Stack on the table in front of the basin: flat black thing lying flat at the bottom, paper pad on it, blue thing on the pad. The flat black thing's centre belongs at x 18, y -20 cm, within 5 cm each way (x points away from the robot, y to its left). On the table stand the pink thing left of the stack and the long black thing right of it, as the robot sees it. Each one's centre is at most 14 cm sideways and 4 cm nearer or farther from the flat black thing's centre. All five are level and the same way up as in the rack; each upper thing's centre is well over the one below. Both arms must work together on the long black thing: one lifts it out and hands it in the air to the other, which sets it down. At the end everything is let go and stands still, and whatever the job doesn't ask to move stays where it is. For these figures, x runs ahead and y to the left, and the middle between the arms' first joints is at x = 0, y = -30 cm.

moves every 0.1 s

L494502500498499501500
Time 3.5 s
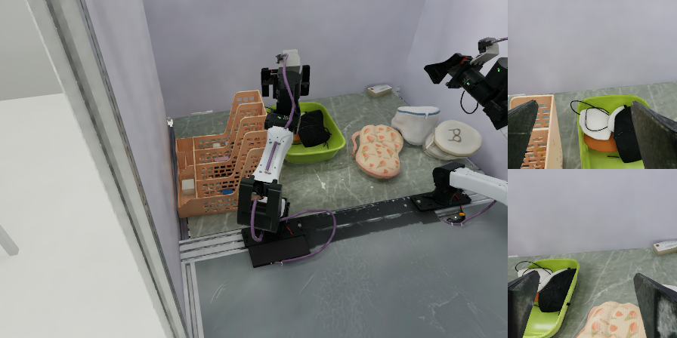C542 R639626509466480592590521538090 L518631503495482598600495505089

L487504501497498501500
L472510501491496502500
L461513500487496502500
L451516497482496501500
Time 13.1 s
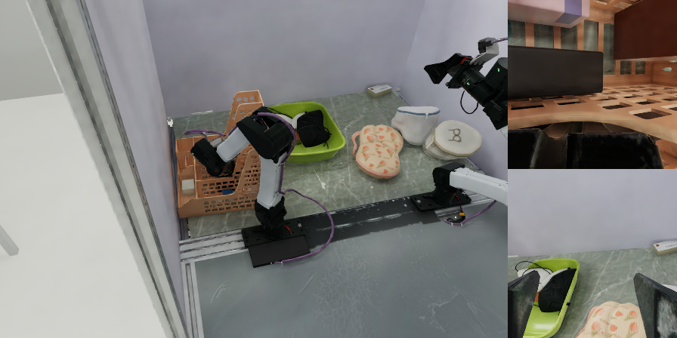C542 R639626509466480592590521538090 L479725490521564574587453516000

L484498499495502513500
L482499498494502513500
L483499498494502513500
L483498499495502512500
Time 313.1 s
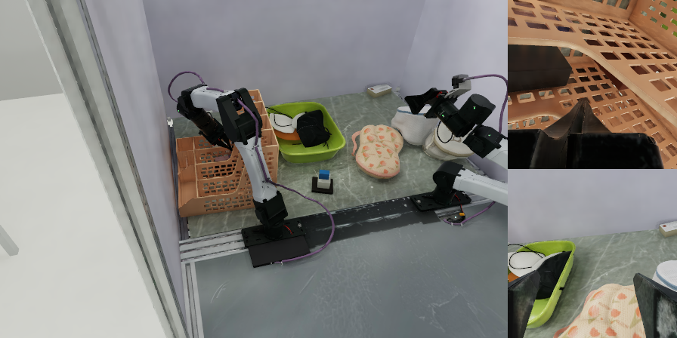C542 R633655512466480592590521538090 L473705502543587525571450550000

L505510500500497503500
L510516500499496504500
L515522500499495504500
L514522503500494506500
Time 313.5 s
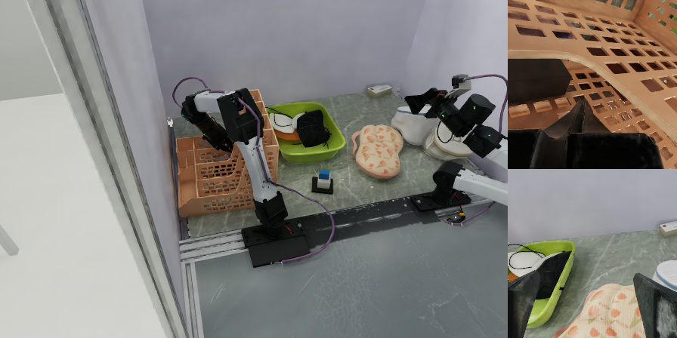C542 R633655512466480592590521538090 L477710502544587524570451551000

L508521504502494506500
L503521504502495506500
L496518503502495506500
L492516502502495505500
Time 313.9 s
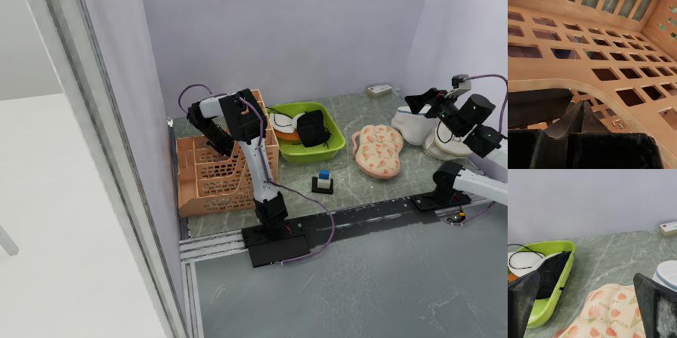C542 R633655512466480592590521538090 L479716502541587526570451553000

L493512501501496505500
L494509500500497504500
L496507499500497503500
L497505497499497502500
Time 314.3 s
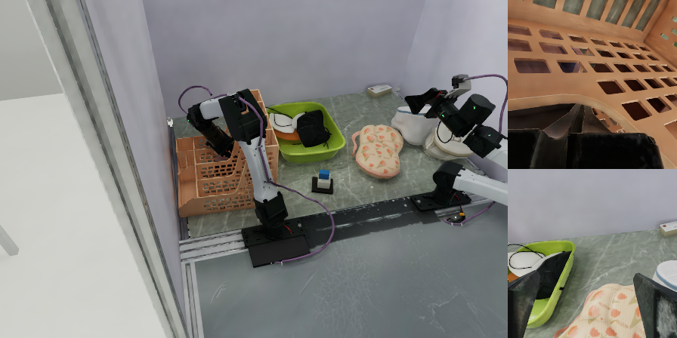C542 R633655512466480592590521538090 L478718504539588528570452552000

L499505496499499503500
L501505497498500504500
L497505496499503508500
L492503496500505511500
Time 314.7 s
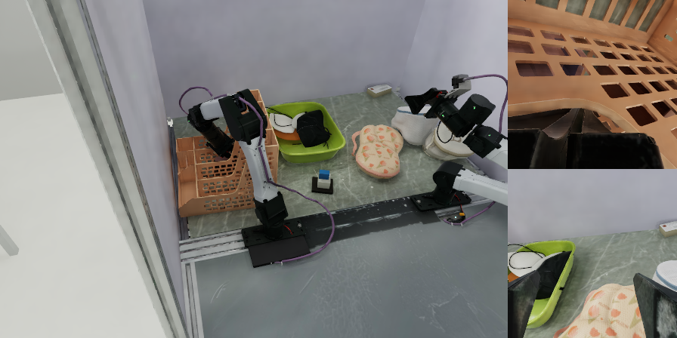C542 R633655512466480592590521538090 L478719503538588527571453552000

L487502495501508516500
L482502494502511519500
L480501494502512521500
L480501495502513521500
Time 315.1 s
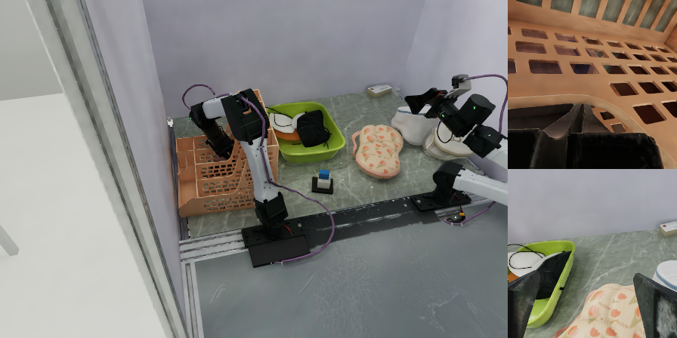C542 R633655512466480592590521538090 L475720502529593525581463546000

L482501496502511519500
L484500496502510517500
L486500497502508514500
L488499498502506512500
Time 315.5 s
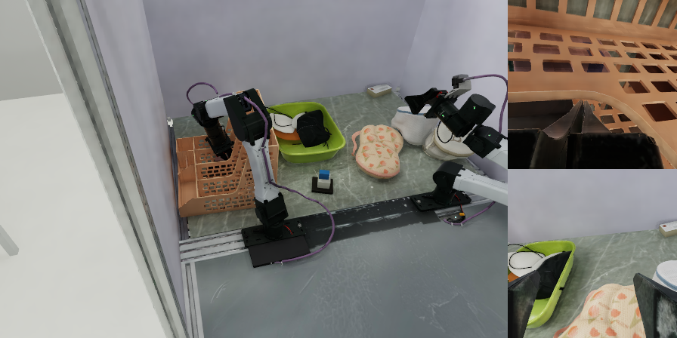C542 R633655512466480592590521538090 L472720501520595523588472538000

L491498499501504509500
L494498499501503507500
L495497499501502506500
L496497499502502505500
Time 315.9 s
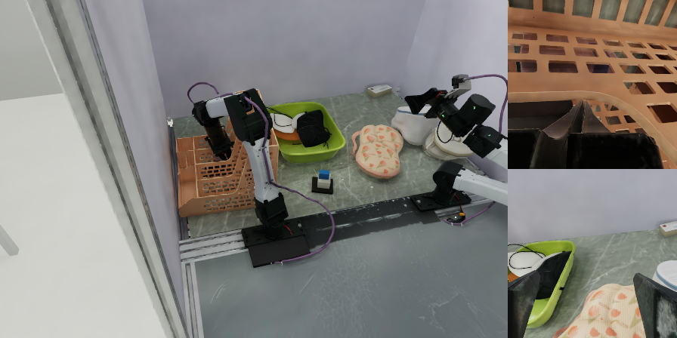C542 R633655512466480592590521538090 L471721501517596523590475536000

L496497499502502505500
L497497500501501504500
L498498501
hold
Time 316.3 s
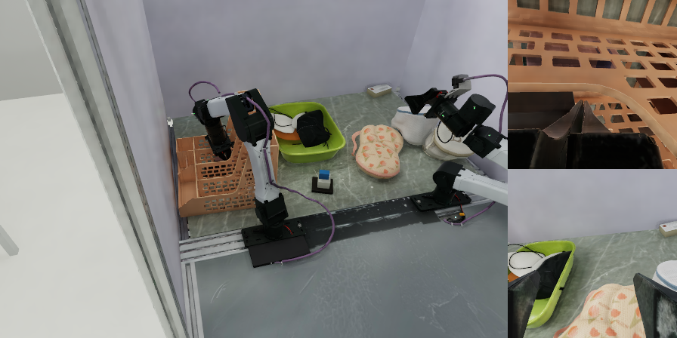C542 R633655512466480592590521538090 L470720501514596523591478535000

hold
L501498500
L502495500
L503487500500501501500
L503478500499502502500
